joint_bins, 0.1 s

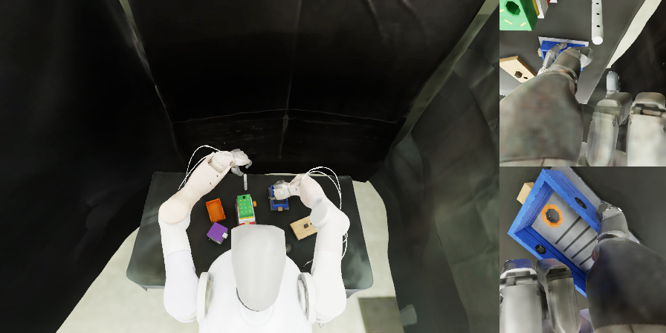R joints 92 -16 -59 42 -131 -52 20, 581 -152 34, 51 2 -86, 3 -100 0, 80, tips -59 -52 201, -57 -149 200, -22 -78 97, -3 -80 91, 16 -85 80. L joints 95 -20 -9 51 -107 12 23, 630 47 209, 13 -8 -99, 80 -58 15, 32, tips -45 76 196, -43 116 196, -25 78 97, -3 80 93, 15 86 83. Camera -113 10 1352, 56 0 -83, 0 -100 -1

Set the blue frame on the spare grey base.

128 128 128 127 129 128 129 226 127 129 128 128 128 128 128 128 128 128 128 128 128 128 128 128 128 128 128 128 128 128 87 128 128 128 128 128 128 128 128 128 128 128 128 128 128 128
